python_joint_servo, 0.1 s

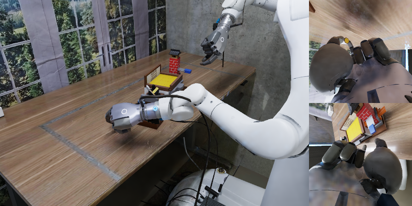R joints -46 -73 -5 -134 -109 62 -41, 392 -153 187, 70 16 -69, 24 -97 2, 34, tips -71 -138 230, -68 -182 230, -38 -144 129, -10 -143 128, 2 -156 117. L joints 74 27 13 -122 22 53 24, 510 322 56, 56 -23 -80, 39 92 0, 15, tips -59 152 219, -60 176 221, -30 148 125, -9 148 127, 6 160 114. Camera -58 863 550, 51 -71 -48, -81 -58 0
right.servo_j([-0.807, -1.269, -0.085, -2.342, -1.895, 1.082, -0.719])
right.gripper.move(0.034)
right.move_thumb(-0.071, -0.138, 0.230)
right.move_index(-0.068, -0.182, 0.230)
right.move_middle(-0.038, -0.144, 0.129)
right.move_ring(-0.010, -0.143, 0.128)
right.move_little(0.002, -0.156, 0.117)
left.servo_j([1.294, 0.474, 0.230, -2.130, 0.391, 0.933, 0.415])
left.gripper.move(0.015)
left.move_thumb(-0.059, 0.152, 0.219)
left.move_index(-0.060, 0.176, 0.221)
left.move_middle(-0.030, 0.148, 0.125)
left.move_ring(-0.009, 0.148, 0.127)
left.move_little(0.006, 0.160, 0.114)

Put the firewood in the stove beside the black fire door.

right.gripper.move(0.036)
left.servo_j([1.390, 0.595, 0.151, -2.237, 0.366, 0.851, 0.323])
left.gripper.move(0.000)
